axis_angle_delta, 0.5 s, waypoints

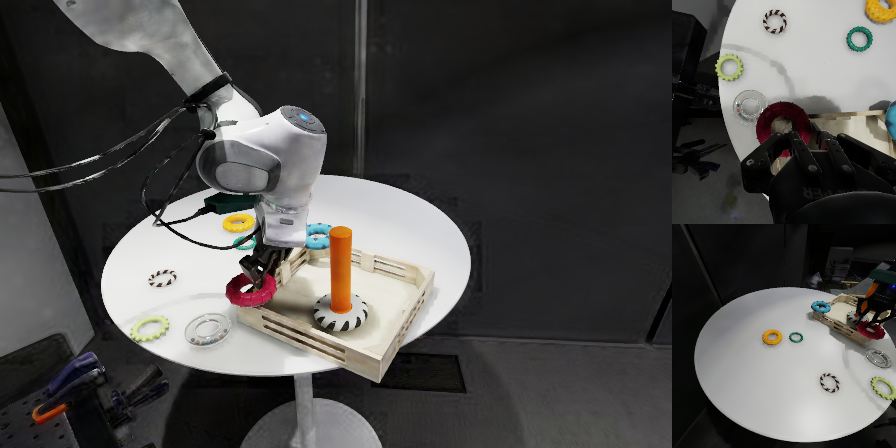R 510 63 75, -7 34 -94, 98 20 0, 30. Camera 184 -484 528, 61 64 -48, 72 -69 -1

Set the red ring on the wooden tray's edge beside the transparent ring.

position: -0.3 -0.1 0.5; rotation: -0.35 0.76 0.55 0.2; gripper: 0.0
